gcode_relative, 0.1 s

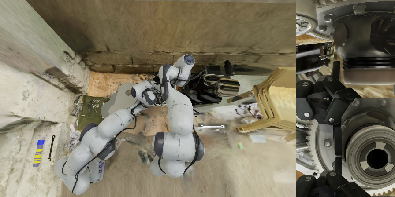R 604 -422 281, 18 14 -97, 92 33 22, 71. L 596 -399 281, 42 -78 -47, 91 35 23, 70. Camera 180 -195 1236, 27 -4 -96, -13 -99 0

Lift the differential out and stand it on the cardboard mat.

T1 G91 G1 X3.8 Y-0.5 Z4.0 A0.1 B-0.2 C0.1 S31.3
T2 G91 G1 X4.1 Y-1.4 Z3.4 A0.0 B0.0 C0.0 S29.7
